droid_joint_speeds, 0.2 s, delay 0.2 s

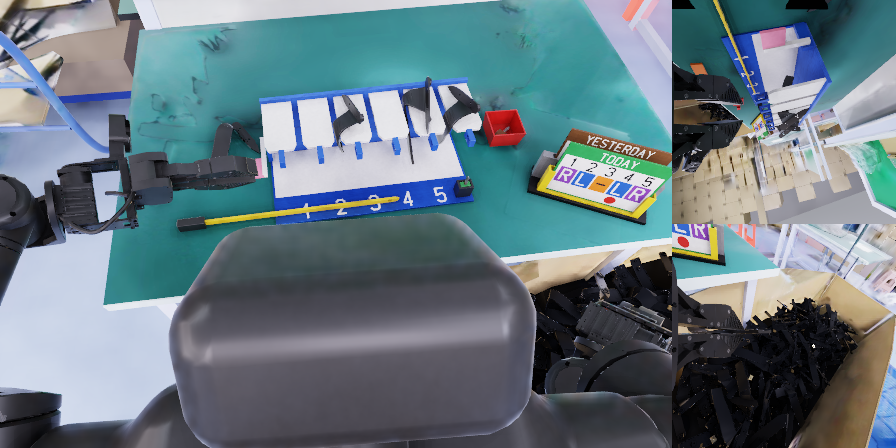R joints 40 -15 -10 -130 -76 -48 -69, 203 -540 11, 27 -66 -70, -69 38 -62, 5. L joints -21 49 -14 -93 116 66 -5, 453 114 179, 23 -94 -26, -23 -32 92, 24. Camera 5 4 775, 50 -4 -87, -7 -100 0

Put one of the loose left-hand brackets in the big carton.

[-0.07, -0.10, 0.19, 0.36, -0.31, -0.21, 0.42, 1.00, 0.00, 0.00, 0.00, 0.00, 0.00, 0.00, 0.00, 0.77]
